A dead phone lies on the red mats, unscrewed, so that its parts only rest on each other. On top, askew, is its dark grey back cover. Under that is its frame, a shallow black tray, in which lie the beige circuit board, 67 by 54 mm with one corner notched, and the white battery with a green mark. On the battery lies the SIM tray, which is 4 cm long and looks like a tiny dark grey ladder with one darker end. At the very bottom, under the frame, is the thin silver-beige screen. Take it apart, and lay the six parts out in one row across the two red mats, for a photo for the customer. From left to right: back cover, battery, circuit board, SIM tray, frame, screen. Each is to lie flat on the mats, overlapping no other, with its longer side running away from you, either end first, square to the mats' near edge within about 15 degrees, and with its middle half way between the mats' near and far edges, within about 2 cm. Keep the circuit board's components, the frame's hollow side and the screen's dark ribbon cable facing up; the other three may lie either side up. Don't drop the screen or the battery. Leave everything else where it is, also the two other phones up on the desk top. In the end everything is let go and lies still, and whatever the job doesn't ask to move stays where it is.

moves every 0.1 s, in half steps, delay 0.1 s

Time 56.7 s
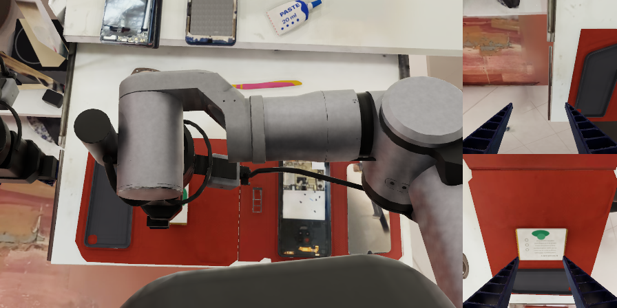C575 R475704288500600500499500400065e546626284 L423697291500600499600500497078e388604244

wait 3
R510500505e510502501
R537502517498502502500e540508503
R576504532496504504500e582512505
R611506541496504504500e615516497
R635508537498504504500e634514485
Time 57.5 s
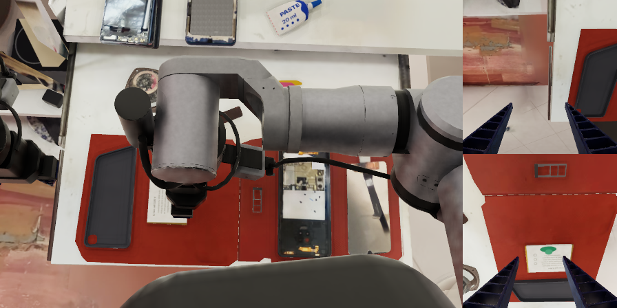C575 R489705294498600498497498400065e560627283 L423697291500600499600500497078e388604244

R650506528e643506472
R653504519502500498500e634498461
R640500507504500496500e616490455
R612498499504498494500e588488459
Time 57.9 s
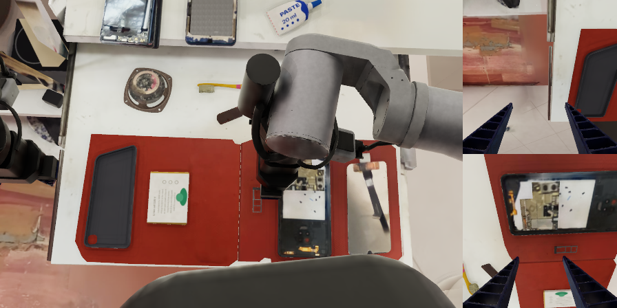C575 R521705298499600499496499400065e584627278 L423697291500600499600500497078e388604244

R568498498e550490474
R524498498e519496490
hold
hold
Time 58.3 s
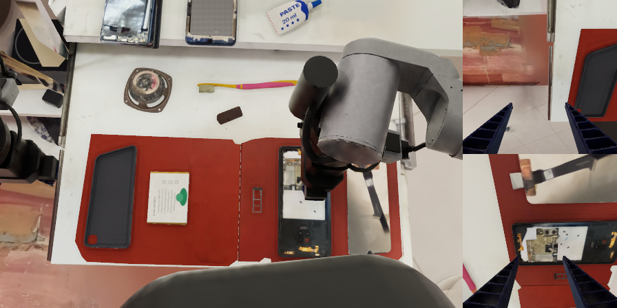C575 R530705298500600500497500400065e593626273 L423697291500600499600500497078e388604244

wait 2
R498522498
R497540494
R500536494
R502522498
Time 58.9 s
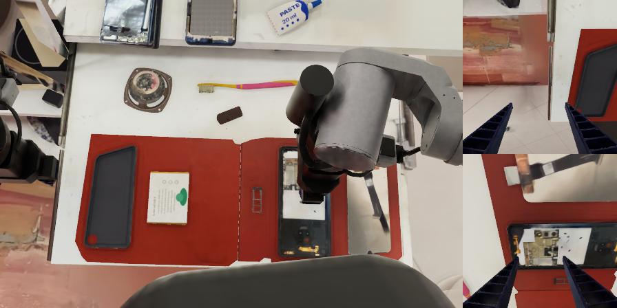C575 R529710297500600500497500400065e593628273 L423697291500600499600500497078e388604244

R502518502
R502514500
R502506500
R502502502500500500476
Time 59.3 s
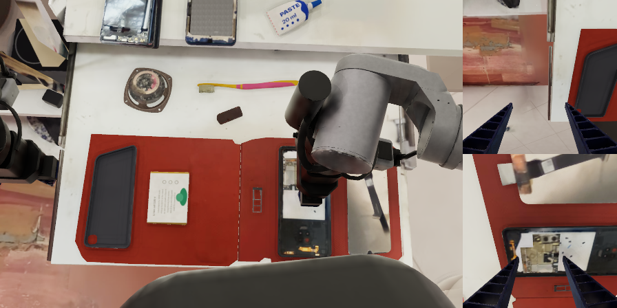C575 R529712297500600500497500400065e592629272 L423697291500600499600500497078e388604244

R502502502500500500476
R502502500500500500488
R502502500500500500489
R502502500500500500489
R502502502500500498489
R502496500
R502488500
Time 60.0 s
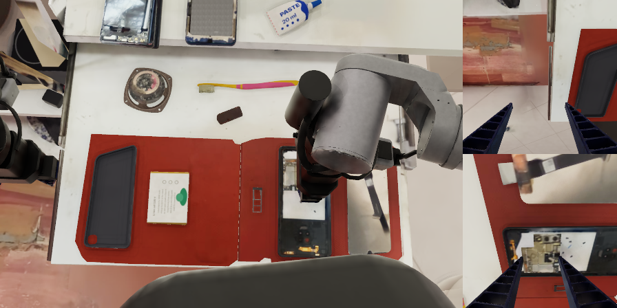C575 R529712297500600500498500400053e593629273 L423697291500600499600500497078e388604244

R500472502
R502458504
R500472504
R500490504
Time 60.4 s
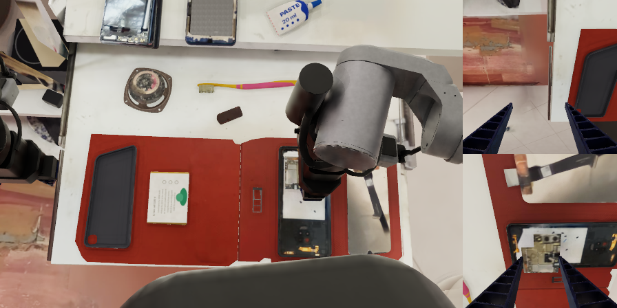C575 R529706297501600500498500400053e593627273 L423697291500600499600500497078e388604244

hold
hold
R490500497500484500490
R479500492500468500490
R471500490500464500490
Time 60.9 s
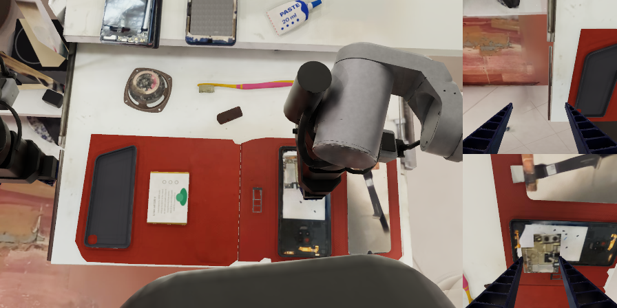C575 R527706296500600500510500401053e591627274 L423697291500600499600500497078e388604244

R473500492500464500490
R474502494500462500490
R474502494500462500490
R475502492500464500490
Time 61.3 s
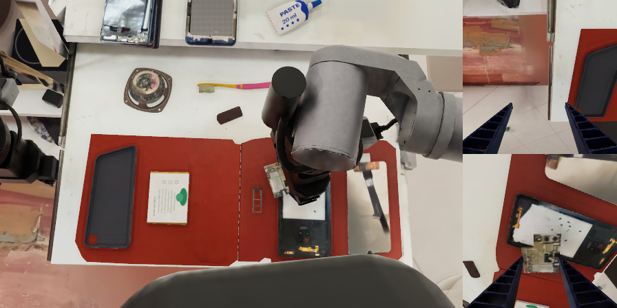C575 R521706294500600500538501407053e586627277 L423697291500600499600500497078e388604244

R475500492500464498490
R475500492500462498490
R473502492500462500490
R475502492500464500490
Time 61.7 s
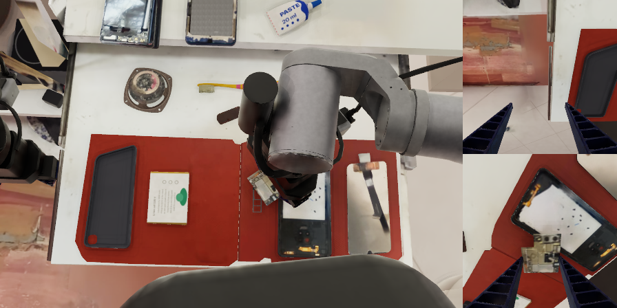C575 R515706292500600500563501422053e580627280 L423697291500600499600500497078e388604244

R473502492500464500490
R472500494500464498490
R474500494500464498490
R474502494500462500490
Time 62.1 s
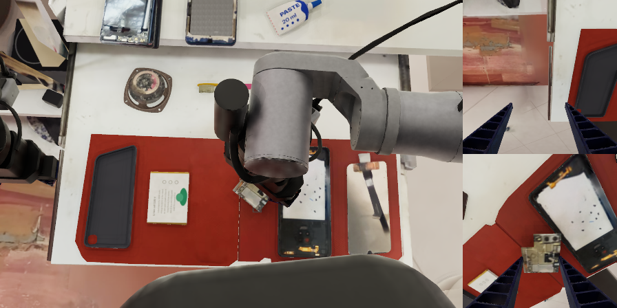C575 R509706291500600500582501442053e574627282 L423697291500600499600500497078e388604244

R475502492500462500490
R473502492500464500490
R472500494500464498490
R463512491500464498490
